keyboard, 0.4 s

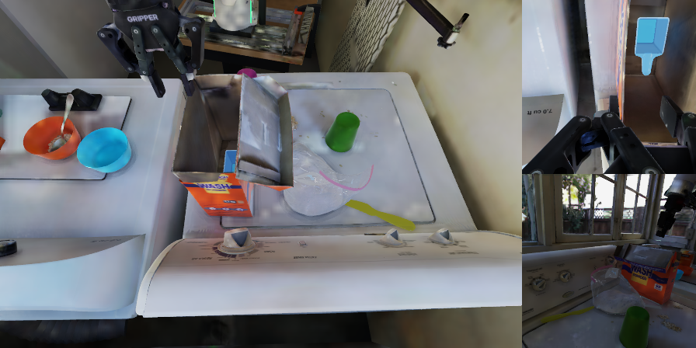R -134 277 294, 8 97 -23, 99 -9 -4, 46. Camera 555, 1 89 46, 100 -1 0

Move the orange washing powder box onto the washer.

> a1 r10 w2 x1
